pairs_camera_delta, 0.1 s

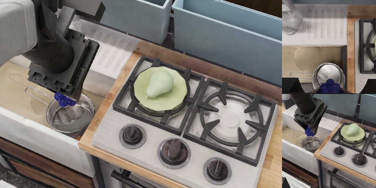R -134 -1 672, 17 20 96, 91 35 -23, 37. Camera 606, 0 -54 -84

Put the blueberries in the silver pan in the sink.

position x=+1 y=+2 z=+2 rotation rx=+0.0 ry=+0.1 rz=+0.1 grip=-5
